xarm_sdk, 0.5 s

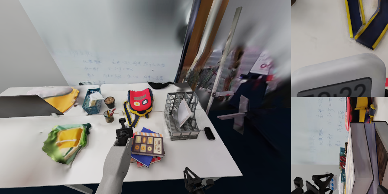R 338 -174 167, 95 33 -1, -1 -2 -100, 59. L 590 212 191, 72 16 -68, 23 -97 2, 64. Base. Camera 159 59 913, 74 0 -67, 0 -100 0
right.set_servo_cartesian([337.9, -174.1, 167.2, -90.7, -0.7, -71.0])
right.set_gripper_position(562)
left.set_servo_cartesian([590.1, 212.1, 191.0, 178.5, -47.4, 14.4])
left.set_gripper_position(609)
base.move(0.0, 0.0, 0.0)

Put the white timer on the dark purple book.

right.set_servo_cartesian([337.2, -173.8, 167.7, -90.6, -0.7, -70.9])
right.set_gripper_position(568)
left.set_servo_cartesian([536.7, 83.4, 194.5, 179.1, -47.7, -4.0])
left.set_gripper_position(491)
base.move(0.0, 0.2, 0.0)
